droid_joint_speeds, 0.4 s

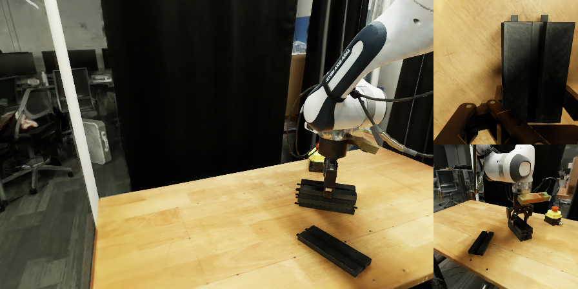R joints 5 16 -23 -129 10 143 -62, 517 -166 54, 0 0 -100, -60 80 0, 64. Camera 88 495 480, 79 -51 -35, -55 -83 -3

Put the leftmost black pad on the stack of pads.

[0.00, 0.00, -0.01, 0.00, 0.01, 0.00, -0.01, 0.00]
